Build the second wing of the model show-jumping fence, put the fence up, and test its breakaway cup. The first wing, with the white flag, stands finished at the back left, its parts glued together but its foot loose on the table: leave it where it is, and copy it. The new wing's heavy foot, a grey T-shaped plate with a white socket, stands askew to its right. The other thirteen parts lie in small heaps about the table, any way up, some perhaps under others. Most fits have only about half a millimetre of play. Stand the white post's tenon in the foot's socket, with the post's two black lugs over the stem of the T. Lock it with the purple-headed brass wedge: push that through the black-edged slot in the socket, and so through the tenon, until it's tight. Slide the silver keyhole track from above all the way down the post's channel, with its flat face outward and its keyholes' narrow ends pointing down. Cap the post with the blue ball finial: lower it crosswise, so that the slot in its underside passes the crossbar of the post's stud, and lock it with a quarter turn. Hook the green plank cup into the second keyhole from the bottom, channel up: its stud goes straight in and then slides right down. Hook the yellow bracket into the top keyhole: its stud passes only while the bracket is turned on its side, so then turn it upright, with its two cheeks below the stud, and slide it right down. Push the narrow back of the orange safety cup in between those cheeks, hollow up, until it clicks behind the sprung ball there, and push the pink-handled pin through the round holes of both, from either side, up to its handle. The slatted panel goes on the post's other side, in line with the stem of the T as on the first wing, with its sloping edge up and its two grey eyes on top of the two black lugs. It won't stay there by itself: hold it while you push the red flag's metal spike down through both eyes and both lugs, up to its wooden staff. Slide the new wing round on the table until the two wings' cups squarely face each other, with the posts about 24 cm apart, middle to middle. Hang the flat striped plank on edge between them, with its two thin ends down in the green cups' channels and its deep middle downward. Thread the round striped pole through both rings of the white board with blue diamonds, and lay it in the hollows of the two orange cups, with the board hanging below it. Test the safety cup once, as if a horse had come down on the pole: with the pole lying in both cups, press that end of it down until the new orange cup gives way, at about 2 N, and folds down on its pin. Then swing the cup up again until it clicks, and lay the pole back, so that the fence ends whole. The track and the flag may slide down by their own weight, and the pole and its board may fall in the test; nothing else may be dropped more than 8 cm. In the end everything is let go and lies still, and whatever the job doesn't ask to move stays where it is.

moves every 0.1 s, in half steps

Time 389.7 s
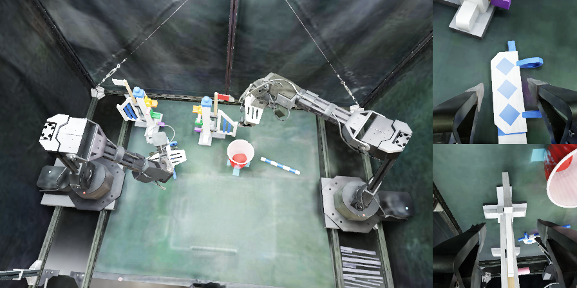C565 R524705370473596504485500401060 L449741355485571568597498524053

L499520518
L501512510
L502506506
L502504502
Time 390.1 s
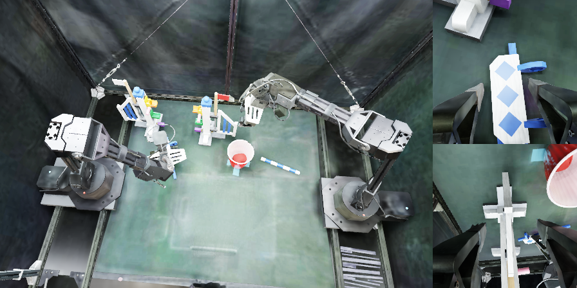C565 R524705370473596504485500401060 L449744357485571569597498524053

L502504500
hold
hold
hold
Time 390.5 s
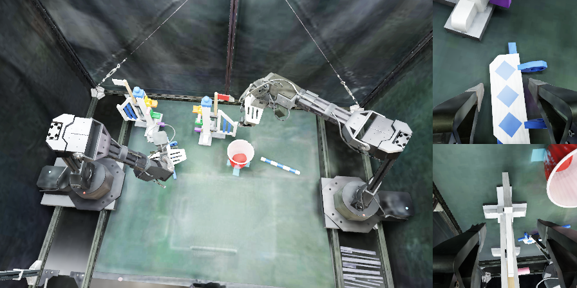C565 R524705370473596504485500401060 L449744357485571569597498524053

hold
hold
L500500500500500498494
L500500500500500498494
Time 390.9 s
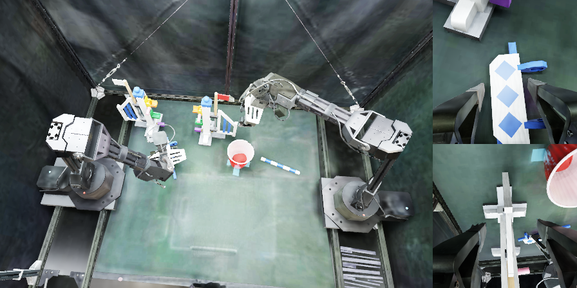C565 R524705370473596504485500401060 L449744357485571569597497524050

hold
hold
hold
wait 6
L498500500500500500460
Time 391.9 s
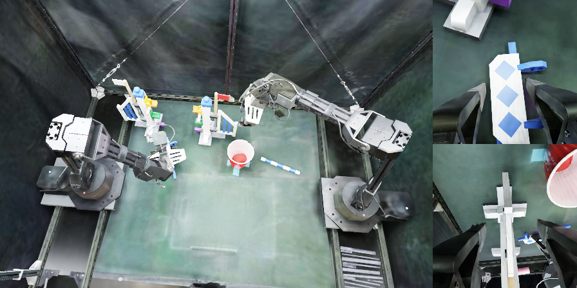C565 R524705370474596504485500401060 L449744357486571568597497524043

L500500500500500500460
L500500500500500500463
L500500500500500500463
L500500500500500500463
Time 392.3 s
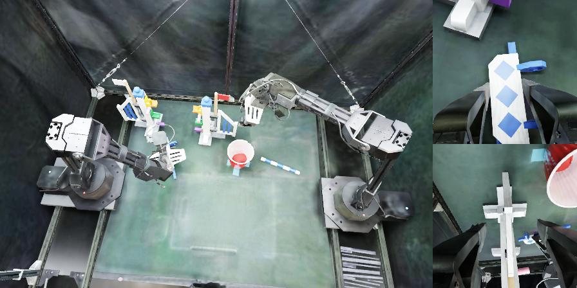C565 R524705370474596504485500401060 L449744357486571568597497524037

L502492498
L500486500
L502472496
L502462494
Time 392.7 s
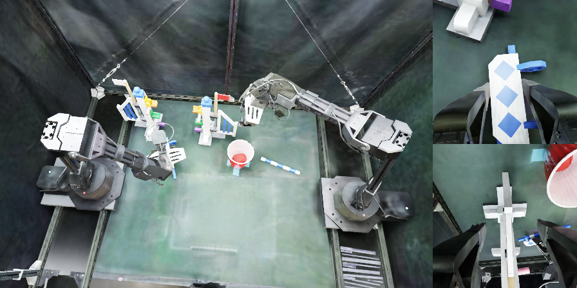C565 R524705370474596504485500401060 L449741357485571568597496525037

L505456490
L507454487
L511468489
L511484491
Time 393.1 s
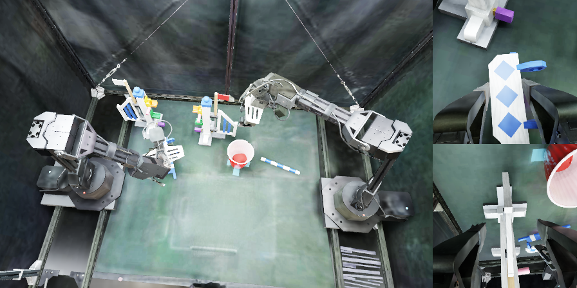C565 R524705370474596504485500401060 L448735356484571568597497525037

L512494493
L512496495
L512496495
L512496495
